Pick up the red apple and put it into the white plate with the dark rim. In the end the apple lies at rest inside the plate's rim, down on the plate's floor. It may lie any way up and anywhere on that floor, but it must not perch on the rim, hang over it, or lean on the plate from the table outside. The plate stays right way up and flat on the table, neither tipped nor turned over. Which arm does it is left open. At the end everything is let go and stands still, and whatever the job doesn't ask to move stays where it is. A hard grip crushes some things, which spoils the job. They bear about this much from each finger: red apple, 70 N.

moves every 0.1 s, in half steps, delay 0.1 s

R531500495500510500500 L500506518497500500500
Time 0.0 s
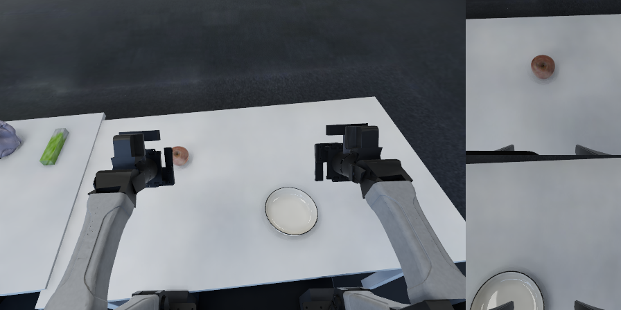C552 R564652352499571570600499503073 L439650349498570572600499504074

R560500489500520500500 L498512536
R560500489500520500500 L498514538494500500500
R570504487500524500500 L499530550490500499500
R573508484497524500500 L498536557487500499500
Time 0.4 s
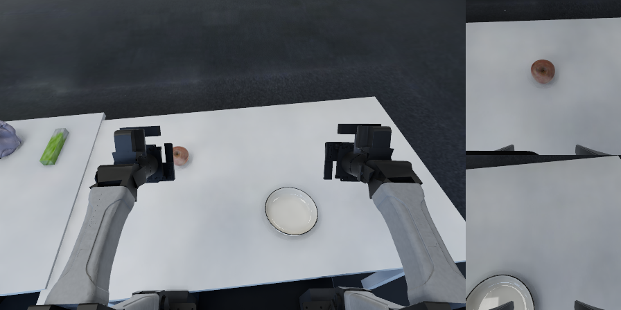C552 R571651351505570571600499494073 L439650353498569572600499504074

R585512482496530502500 L498540568487500499500
R566514483494522500500 L499532552492500500500
R560512484496520502500 L498536557490500499500
R561512485496522502500 L497538567489500501500
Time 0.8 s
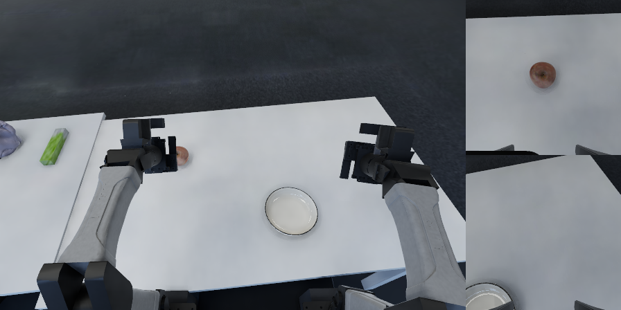C552 R583651349515570570598499480073 L438654362498573569600499504074

R570512485496524502500 L496542577487502499500
R550512489496518502500 L497556578484502499500
R522512496496508502500 L496560574483502501500
R506512502 L496558571483502501500
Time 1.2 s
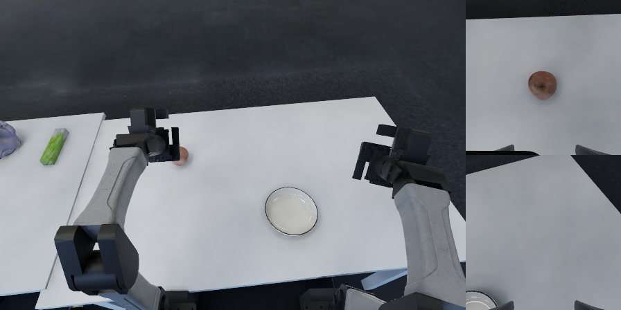C552 R592651347523570568595499469073 L438657374498575566600499504074

R503512503 L495562568483502501500
R503512503 L495570563480502501500
R503512503 L496574555477502501500
R502512504 L496584550473502500500
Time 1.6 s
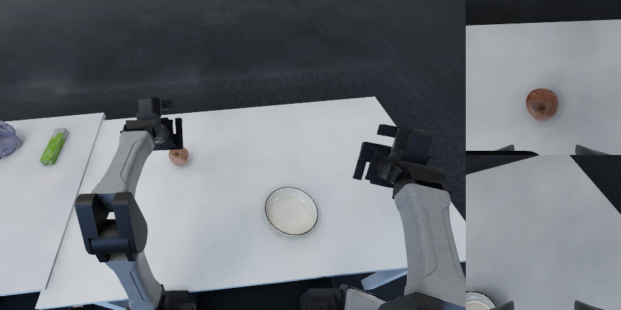C552 R593651347523570568595499469073 L438662389498576565600499504074

R500512503 L495588539470502500500
R501510501 L496586529472502502500
R500506500 L496580513472502502500
L496574502473502500500
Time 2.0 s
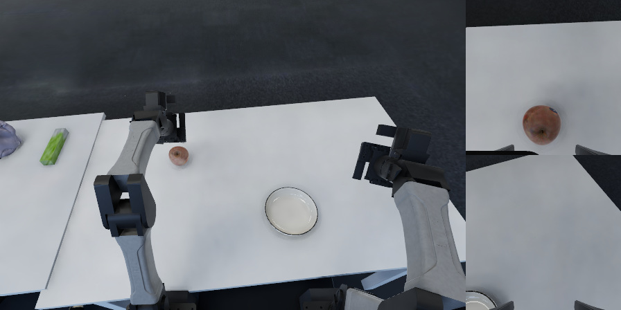C552 R593652347523571567595499469073 L437669400498578562600499504074

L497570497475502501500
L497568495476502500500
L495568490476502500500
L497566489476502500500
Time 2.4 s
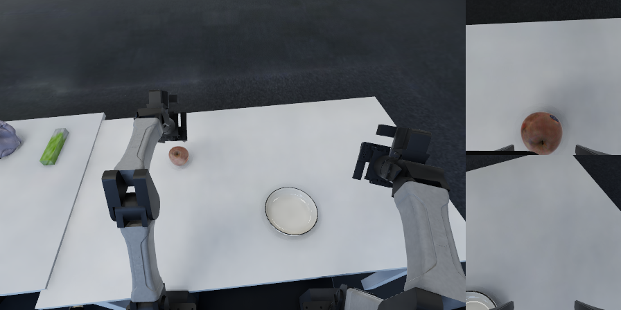C552 R593652347523571567595499469073 L437672404498580560600500504074

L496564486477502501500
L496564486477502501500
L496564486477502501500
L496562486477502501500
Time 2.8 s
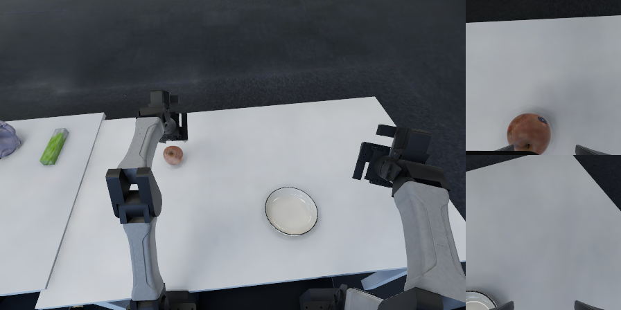C552 R593652347523571567595499469073 L437674406498581559600500503074

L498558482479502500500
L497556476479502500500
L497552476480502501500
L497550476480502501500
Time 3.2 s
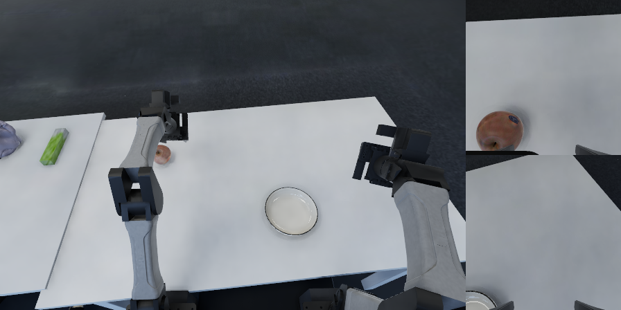C552 R593652347523571567595499469073 L437675407498581558600500503074

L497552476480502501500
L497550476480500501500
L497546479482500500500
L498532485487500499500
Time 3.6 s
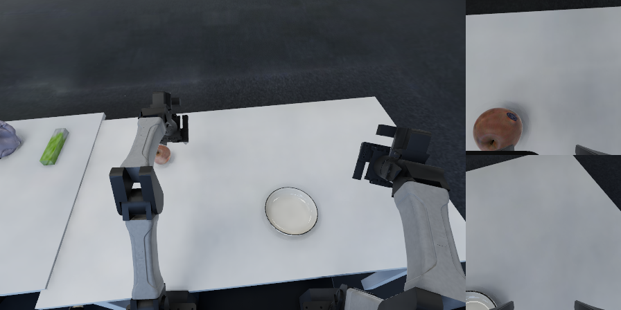C552 R593652347523571567595499469073 L437679406498584554600500503074

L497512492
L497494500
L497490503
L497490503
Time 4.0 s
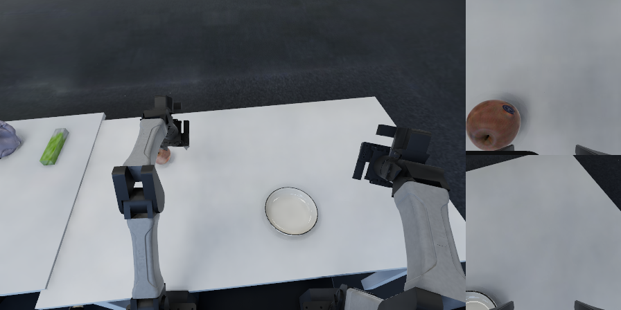C552 R593652347523571567595499469073 L437683404498587549600500503074

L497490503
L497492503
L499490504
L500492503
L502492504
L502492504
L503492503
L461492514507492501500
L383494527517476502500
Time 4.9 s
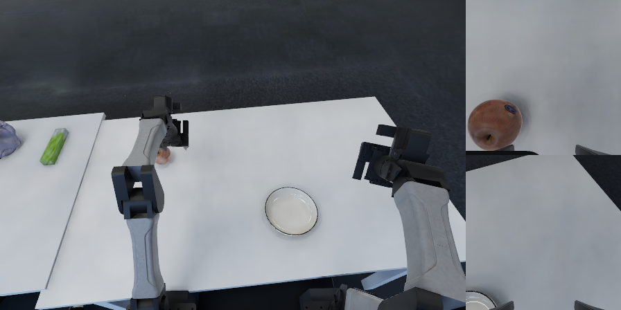C552 R593652347523571567595499469073 L436683404498587549600500503074

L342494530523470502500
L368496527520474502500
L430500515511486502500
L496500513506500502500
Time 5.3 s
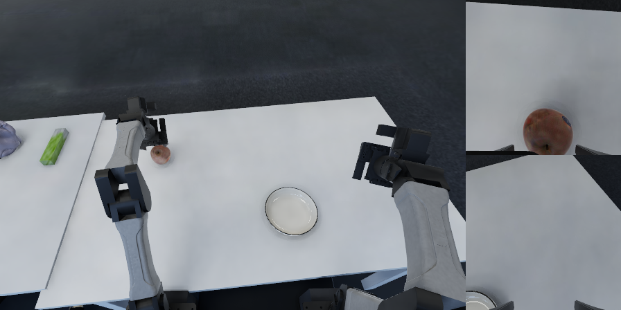C552 R593652347523571567595499469073 L413682406489583555598500519074

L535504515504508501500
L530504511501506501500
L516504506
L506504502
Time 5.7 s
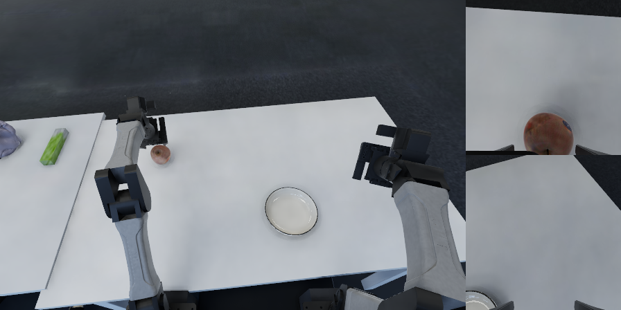C552 R593652347522571567595499469073 L416682407490582557598500517074

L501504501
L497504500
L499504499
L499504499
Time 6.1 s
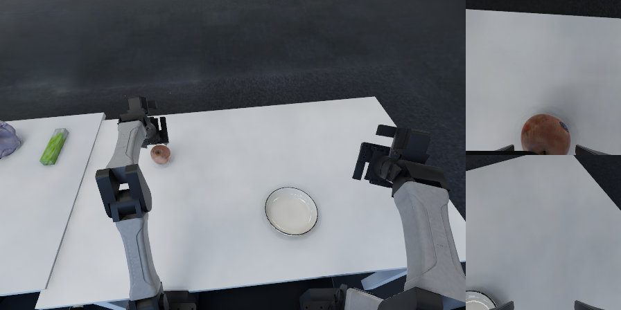C552 R593652347522571567595499469073 L416682408490582557599500517074

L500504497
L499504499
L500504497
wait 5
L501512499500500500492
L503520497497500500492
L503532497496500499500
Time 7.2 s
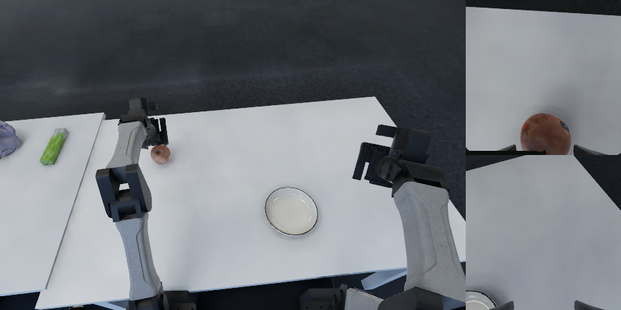C552 R593652347522571567595499469073 L416684407490582556599500517066

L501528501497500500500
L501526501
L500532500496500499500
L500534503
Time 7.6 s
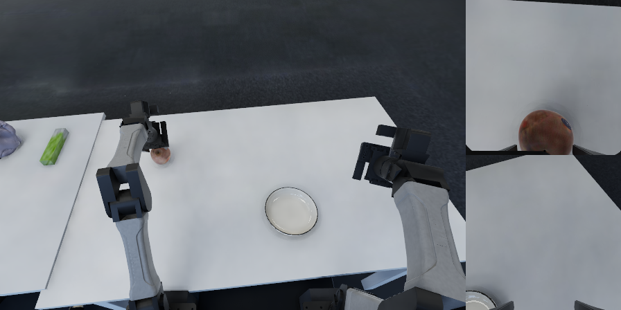C552 R593652347522571567595499469073 L417687406491583555599500517067

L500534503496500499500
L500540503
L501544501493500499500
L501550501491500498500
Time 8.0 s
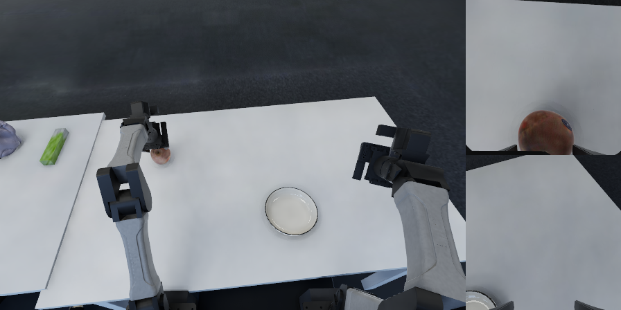C552 R593652347522571567595499469073 L416687407491583555599500517067

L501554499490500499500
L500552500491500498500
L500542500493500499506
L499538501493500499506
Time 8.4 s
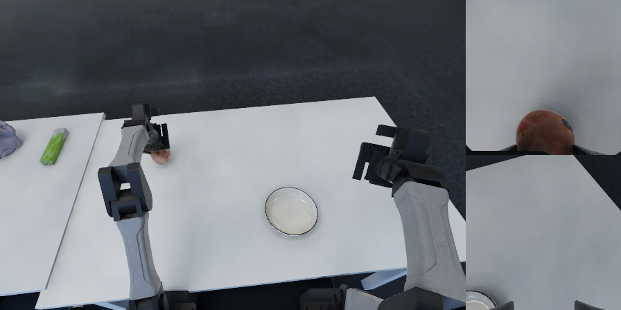C552 R593652347522571567595499469073 L417690406491584554599500517067

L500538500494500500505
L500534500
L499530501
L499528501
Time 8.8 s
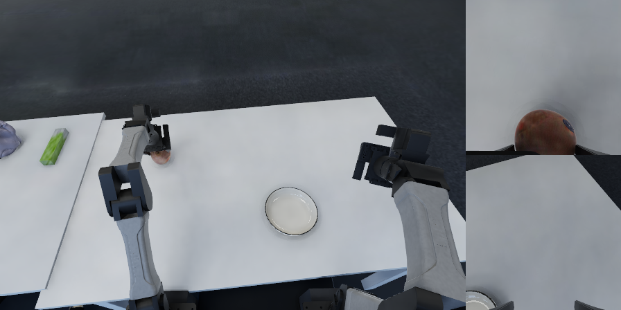C552 R593652347522571567595499469073 L417691406491584553599500517073

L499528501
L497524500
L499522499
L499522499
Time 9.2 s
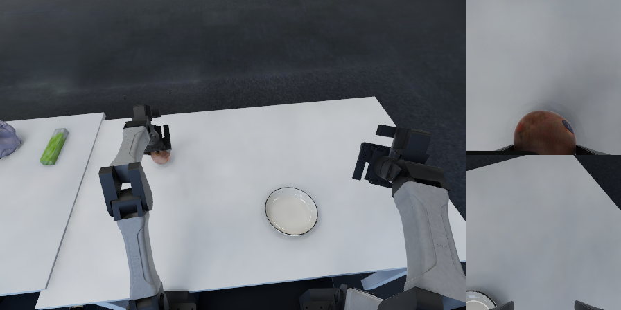C552 R593652347522571567595499469073 L417692407491584553599500517074

L499522499496498499460
L498520496496498499460
L500520497496500499460
L501520496496500499460
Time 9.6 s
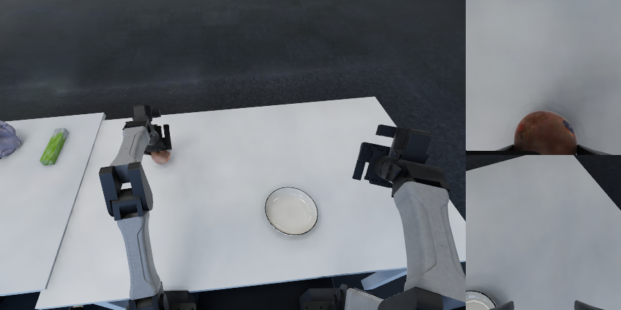C552 R593652347522571567595499469073 L417692407491584553599500517072

L501520496496500499460
L501520496
L501520496
L503520497
L501520496
L501520496
L500520497
L501520496
L501520496
L501520496
L501520496
L501520496
L501520496
L501520496
L500484497500500500490
L501450499506500500490
L501406499511500502490
L500364500519500503490
L500366500519500503490
L499370504521500503490
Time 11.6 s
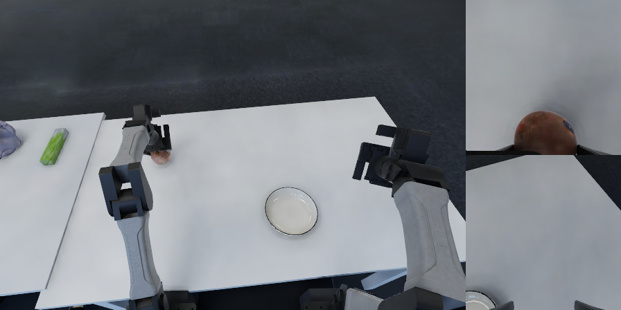C552 R593652347522571567595499469073 L417691406491585552599500517072

L500382506520500502490
L500386503519500503490
L502386504520500502490
L500388506520500502490
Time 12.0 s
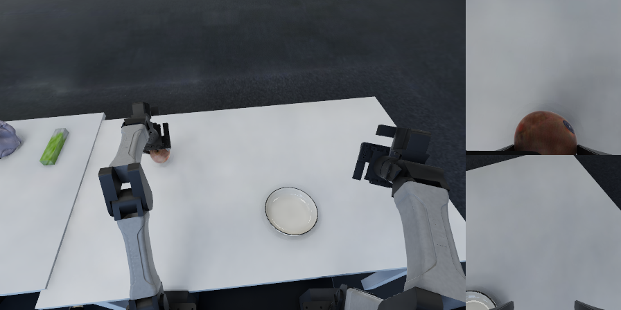C552 R593652347522571567595499469073 L417689406491585552599500517072

L500394506520500502490
L500400506519500503490
L502418504517500502490
L502446504513500501490
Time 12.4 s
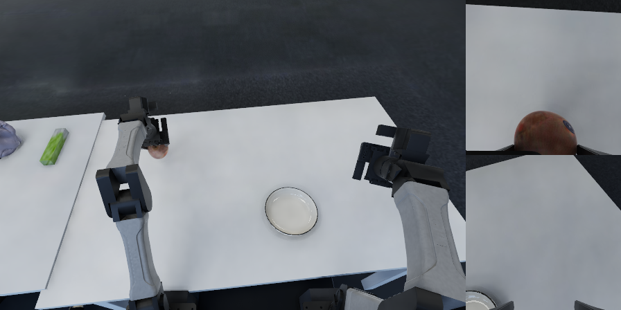C552 R593652347522571567595499469073 L417680407490582556599500517072

L501480501
L501508501
L500524503
L501524501
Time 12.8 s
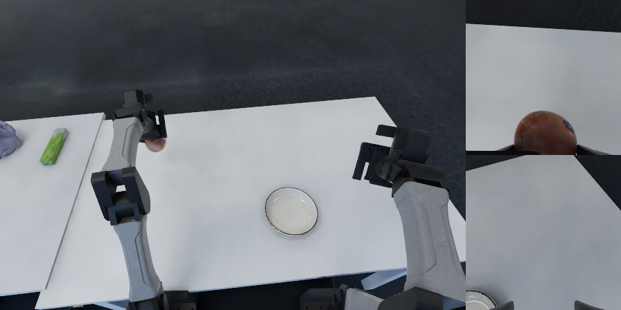C552 R593652347522571567595499469073 L417672407489579561599500517072

L501522501
L501522501
L501522501
L501522501
L500522503
L500520503
L499516504
L499514504
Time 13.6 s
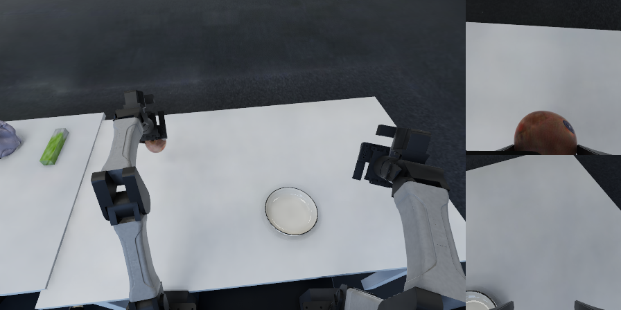C552 R593652347522571567595499469073 L417673407489579560599500517072

L500510503
L500506503
hold
L499496501
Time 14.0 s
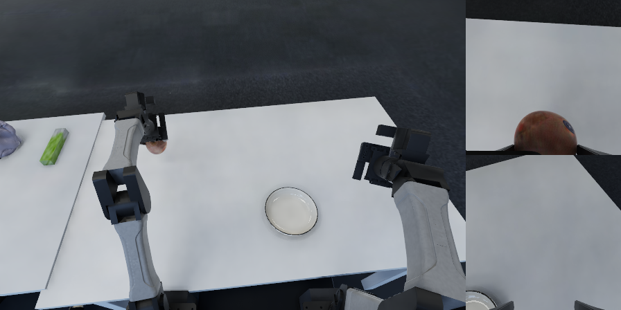C552 R593652347522571567595499469073 L417675407490580559599500517072

hold
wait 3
L516496501500502500490
L557496502500510500490
L615496503500522500490
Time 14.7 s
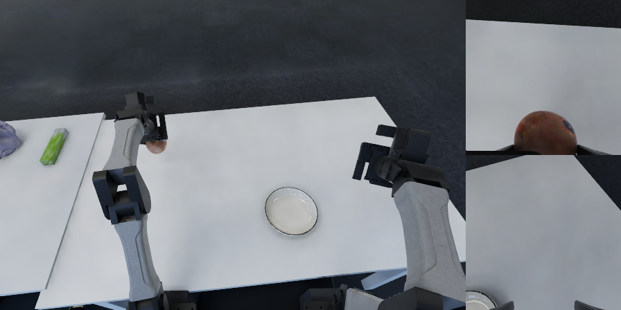C552 R593652347522571567595499469073 L417675407490579560599500517072

L687494498500538500490
L751484483501550501490
L792466461506560500490
L702446466511542499490
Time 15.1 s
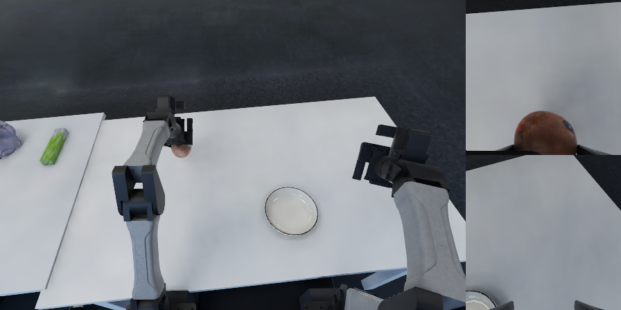C552 R593652347522571567595499469073 L447683406502583556600500496072

L701424446515542498490
L710416424518546495490
L738422383518554495490
L686432403517544496490
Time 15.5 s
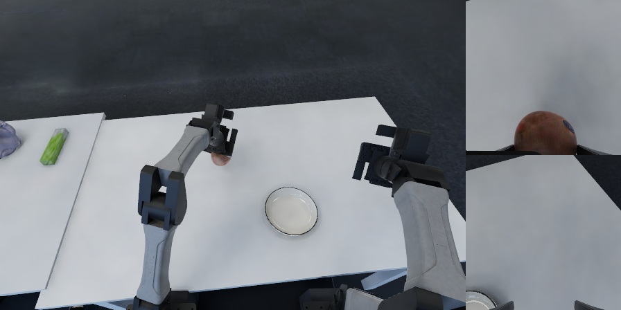C552 R593652347522571567595499469073 L485683395518583552595500468072

L698440374512550495490
L683446358511550494490
L669448337511550494490
L658446322511550494490
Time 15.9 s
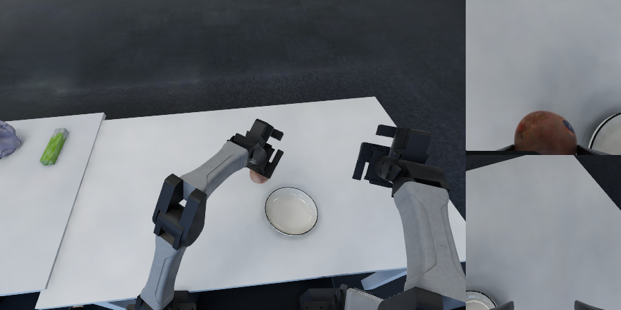C552 R593652347522571567595499469073 L520682371534583544580499440072

L638444331511548491490
L598450360508538491490
L552456415507522493490
L513454474507506493490
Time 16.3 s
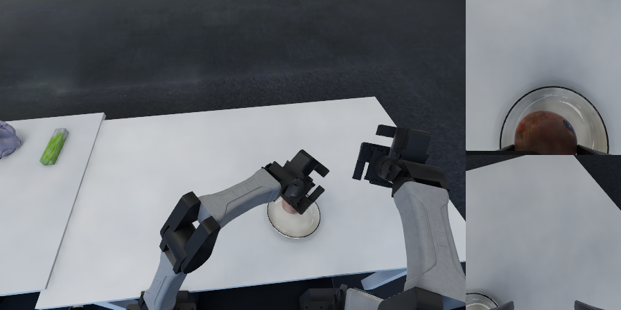C552 R593652347522571567595499469073 L544681342545583534560500420072

L493450507508498491490
L491448513508496491490
L491448510508496491490
L492448509508498491490
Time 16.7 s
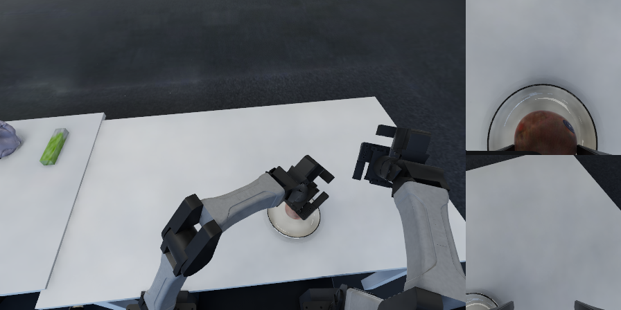C552 R593652347522571567595499469073 L545682340546583532558500419072

L493448507508498491490
L495452509508498491490
L498466506505498494490
L499486504
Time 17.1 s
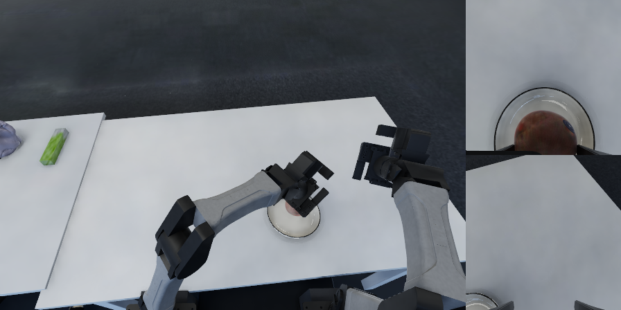C552 R593652347522571567595499469073 L544675341550579536559500419072

L499506501
L497512500
L497512500
L499512499
L499512499
L497512500
L499512499
L499512499
L499512499
L499510499
L498536496495500506490
L500556494494500510490
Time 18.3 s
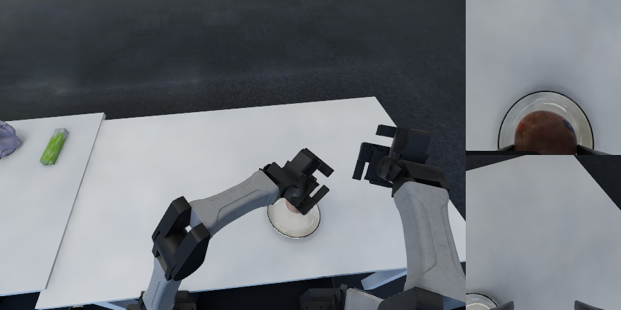C552 R593652347522571567595499469073 L544674341550579537559500419072

L498568493492500512490
L498566493492500512490
L500554492493500507490
L504534493
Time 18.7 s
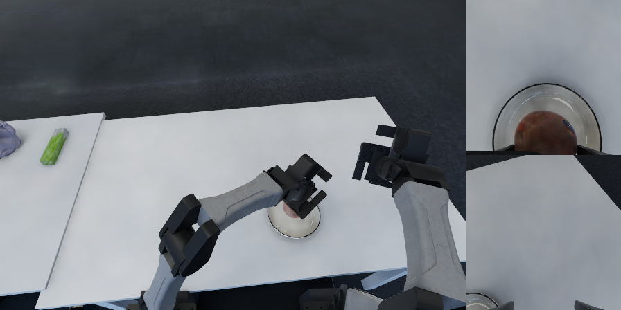C552 R593652347522571567595499469073 L543682341545583534559500420072

L504528493497500503490
L507524495
L507528498
L507530498497500500490
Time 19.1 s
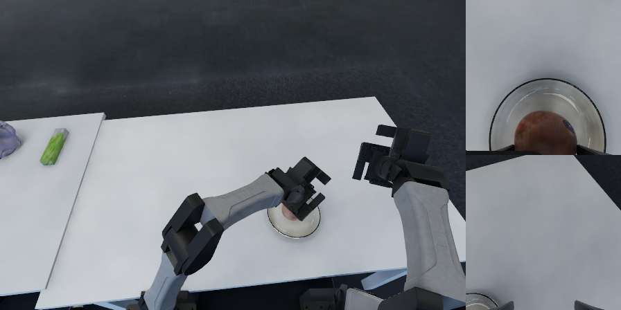C552 R593652347522571567595499469073 L543686341543584532560501420072

L508530497497500500490
L508530497496502502490
L508522497
L508514497
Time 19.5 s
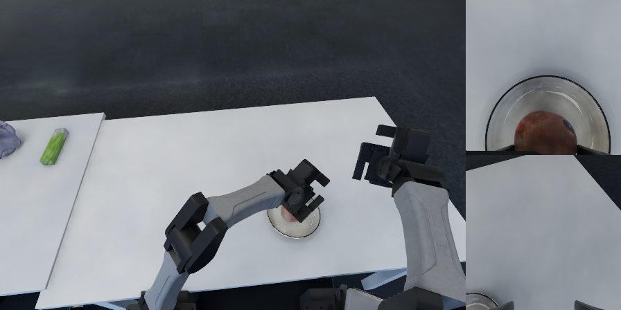C552 R593652347522571567595499469073 L542689340541586531560501420072

L510506498
L510504498
L510504498
L510504498
L510504498
L510504498
L508504500
L508504500
L507504501
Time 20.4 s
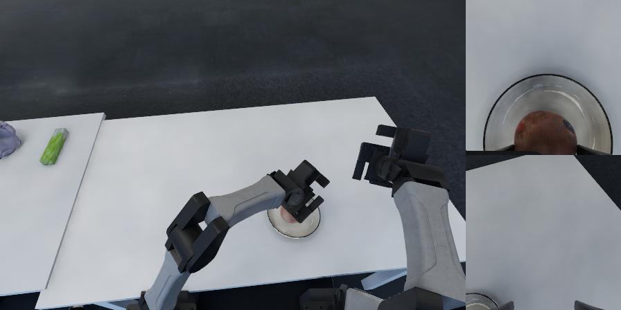C552 R593652347522571567595499469073 L542690340541586531560501420072

L504504498
L501504499
L500504497
L498504496
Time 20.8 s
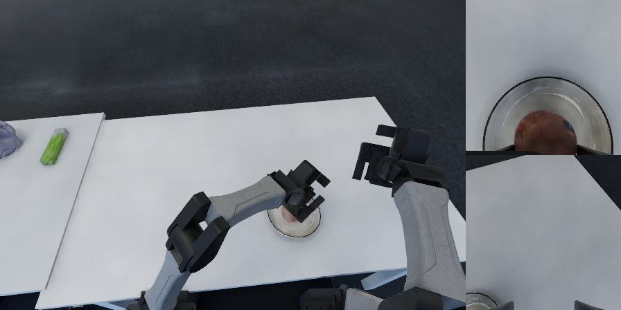C552 R593652347522571567595499469073 L543690341542585532560501420072

L498504496
L498504496
L498504496
L498504496
L498504496
L498504496
L498502496500500500514
hold
L497500497
hold
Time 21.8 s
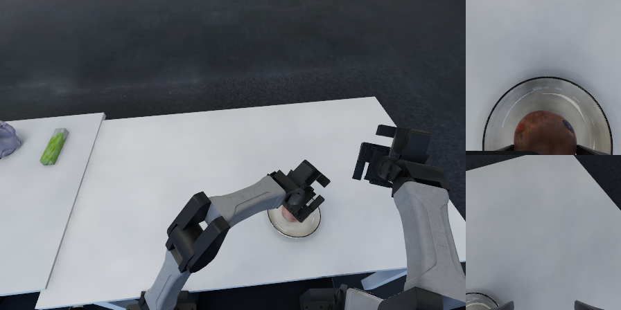C552 R593652347522571567595499469073 L544690341542585532559500420074

L496494499
L494488498
L493478496
L493470496
L493470496
L493470496
L493472496
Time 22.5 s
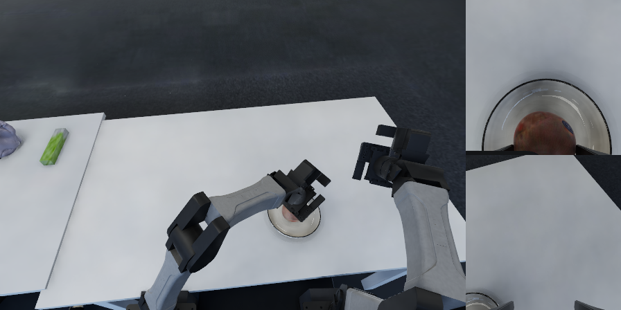C552 R593652347522571567595499469073 L544689341543584532559500419074

L491474495
L488478495
L487488494498498506500
L487492494498498506500
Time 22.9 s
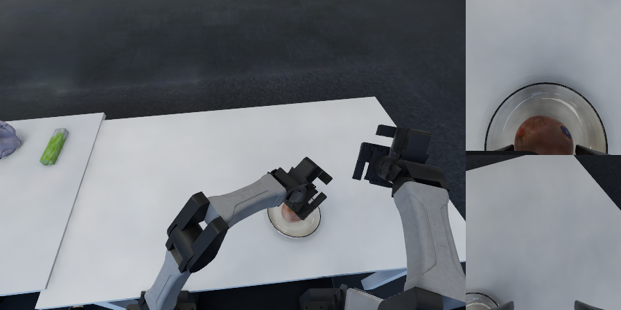C552 R593652347522571567595499469073 L545687341543584532559500419074

L491490498
L497492500
L499492501
L500492503
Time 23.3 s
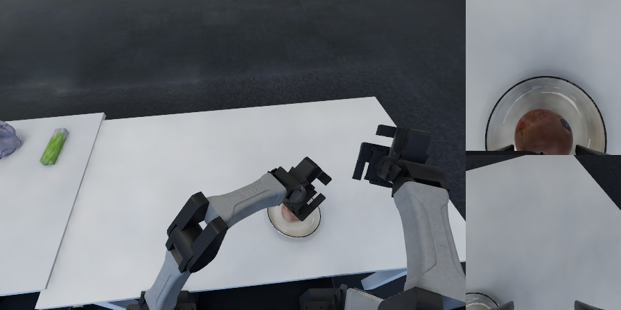C552 R593652347522571567595499469073 L543687340541586530560500420074

L503492503
L503492503
L502492504
L503492503
L503492503
L502492504
L502492504
L502494504
L500498503
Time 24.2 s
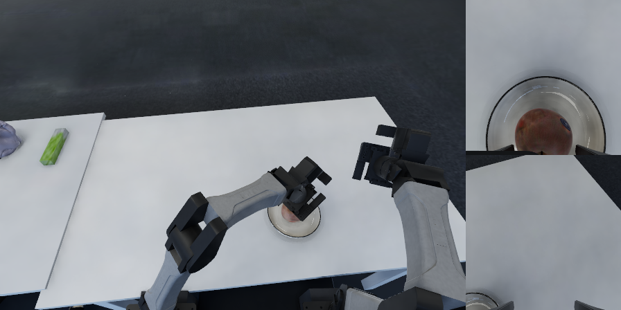C552 R593652347522571567595499469073 L543686340541586531560500420074

L501500501
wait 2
L500480500
L497458497
L488436492
L478424483
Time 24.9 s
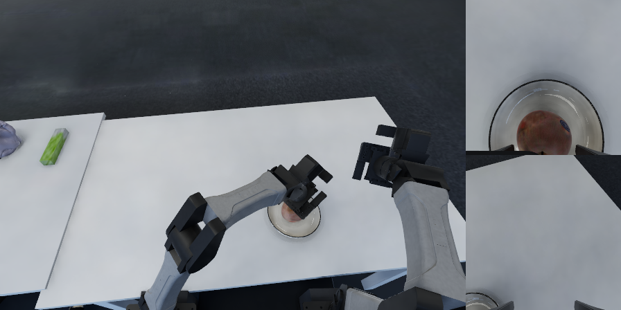C552 R593652347522571567595499469073 L544681341543584532560500420074

L464432474
L459446468495500506500
L463480472494500510500
L472504478492500512500
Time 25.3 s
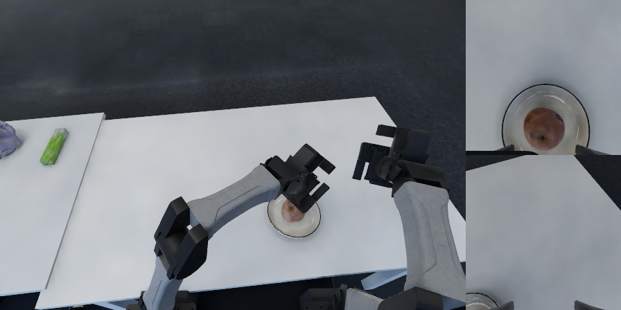C552 R593652347522571567595499469073 L541669339546582534560500420074

L481520486492500512500
L485524487492500509500
L488522489493500507500
L490522491493500507500
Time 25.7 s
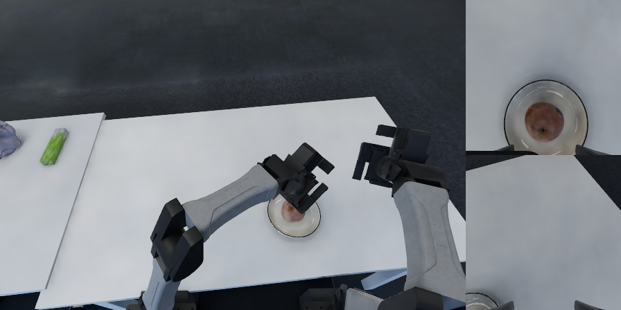C552 R593652347522571567595499469073 L540668338545583534560500420074

L490522491493500507500
L491520492495500506500
L494518495496500504500
L497516497
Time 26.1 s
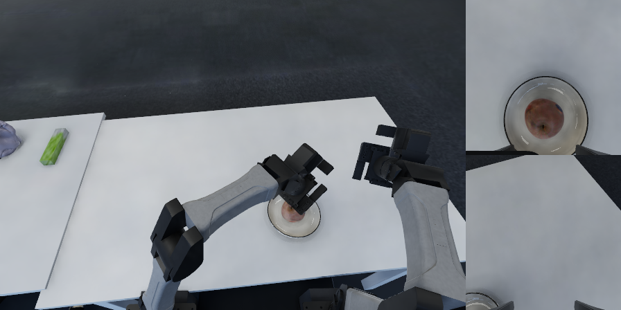C552 R593652347522571567595499469073 L539668337543584533560500420074

L497516497
L497516497
L499514499
L500508500
L501506501
